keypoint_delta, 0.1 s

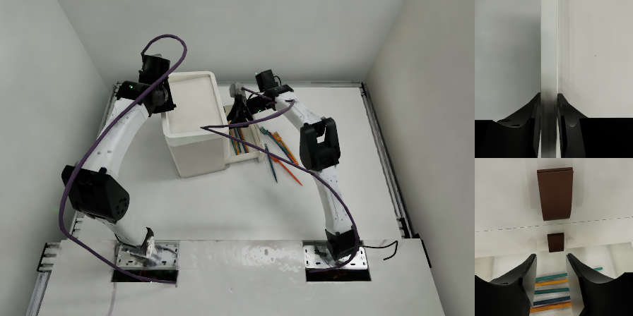R -27 832 637, -93 34 -15, -16 2 99, 32. L -239 688 591, -18 70 69, 97 0 25, 15. Camera 950, 0 87 50, 100 0 0

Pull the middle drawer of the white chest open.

R492501501500499497500500506 L501504503485504493514504500
